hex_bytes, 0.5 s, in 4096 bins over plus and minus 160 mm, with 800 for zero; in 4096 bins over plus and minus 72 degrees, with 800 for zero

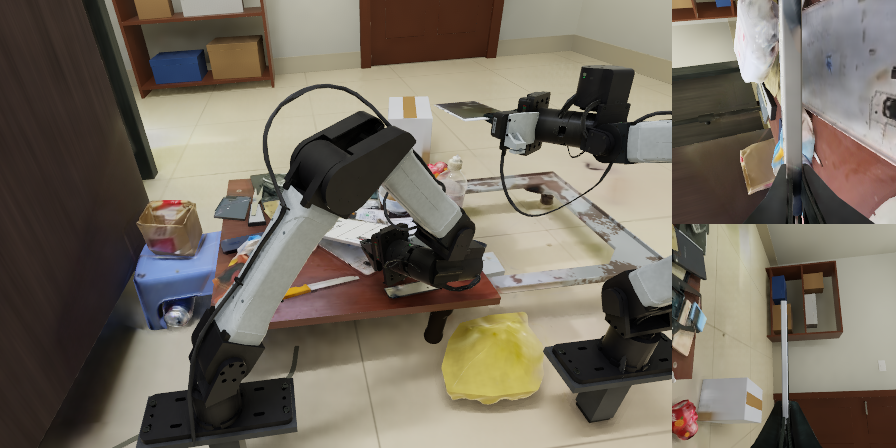R 293 257 781, -68 11 72, -4 -99 11, 3. L 61 476 678, -56 28 78, 16 96 -23, 6. Camera 548, 0 53 85, 100 0 0

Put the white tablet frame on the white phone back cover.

800800800800800800FFF801813806800800800FFF
